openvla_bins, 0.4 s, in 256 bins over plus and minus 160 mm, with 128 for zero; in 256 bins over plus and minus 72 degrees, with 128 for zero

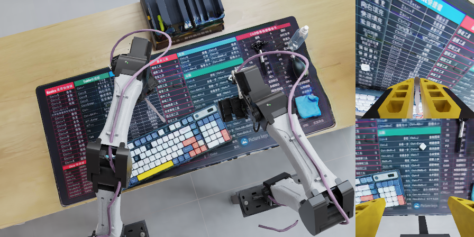R 185 -42 1119, -9 -9 99, 96 -27 6, 94. L -110 -75 1188, 0 19 98, 76 -64 12, 9. Camera 1223, 0 -22 -98

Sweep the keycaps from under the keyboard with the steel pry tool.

128 128 128 128 128 128 255 138 128 147 128 125 116 0
